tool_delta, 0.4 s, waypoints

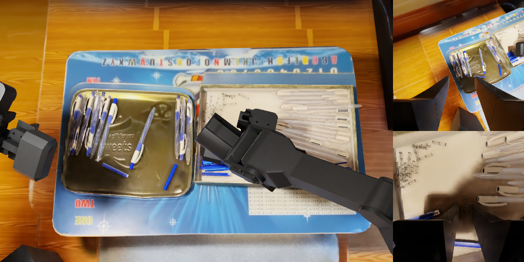R 111 896 255, 10 91 40, 97 0 -25, 19. L -264 669 234, 24 83 50, 90 0 -44, 38. Camera 913, 0 95 31, 100 0 0

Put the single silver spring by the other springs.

R499500502499501500481 L500500500500500500501
